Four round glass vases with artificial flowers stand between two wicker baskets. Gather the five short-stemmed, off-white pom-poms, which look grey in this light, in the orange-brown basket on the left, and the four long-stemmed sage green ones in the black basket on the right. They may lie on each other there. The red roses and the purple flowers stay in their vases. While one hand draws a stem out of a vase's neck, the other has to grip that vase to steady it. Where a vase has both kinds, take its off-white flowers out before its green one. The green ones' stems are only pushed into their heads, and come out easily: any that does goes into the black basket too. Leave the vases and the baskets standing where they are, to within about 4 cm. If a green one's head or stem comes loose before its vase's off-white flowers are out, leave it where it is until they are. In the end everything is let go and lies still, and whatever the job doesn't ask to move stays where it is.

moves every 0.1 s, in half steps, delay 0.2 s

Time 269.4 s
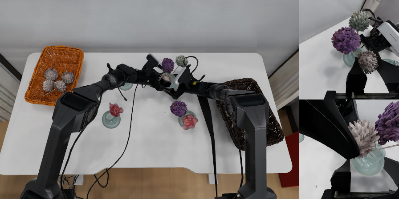C565 R523721375429553546555500584080 L519705368579557522547467418047

L474458468
L479462472
L482468478
L487472481
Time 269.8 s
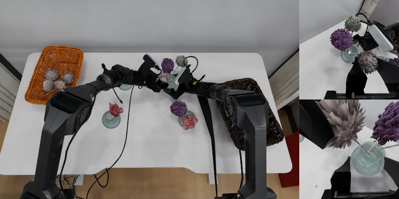C565 R523721375429553546555500584080 L516699364579558522547467418047

L489474486
L492476488
L492476491
L492476491
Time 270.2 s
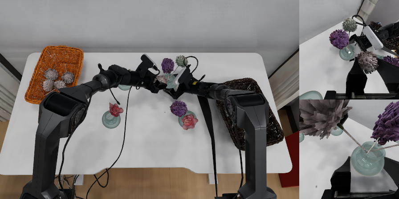C565 R523721375429553546555500584080 L514696361578558522548467418047

L490474490
L492474491
L494480495
L497484497
